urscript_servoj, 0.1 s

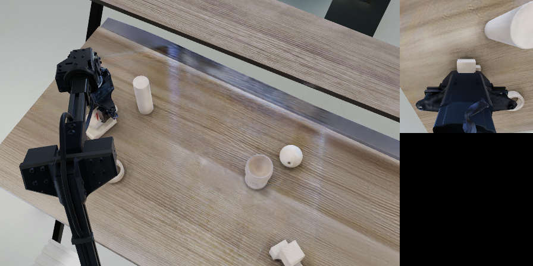R joints 37 36 -11 1 65 51, 327 253 35, 1 0 -100, -25 -97 0, 28. Camera -2 -134 810, 42 22 -88, 46 -89 0
servoj([0.6518, 0.6227, -0.1984, 0.0096, 1.1425, 0.8861])
rq_move(126)

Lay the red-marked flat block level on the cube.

servoj([0.6516, 0.6107, -0.2215, 0.0090, 1.1707, 0.8861])
rq_move(174)
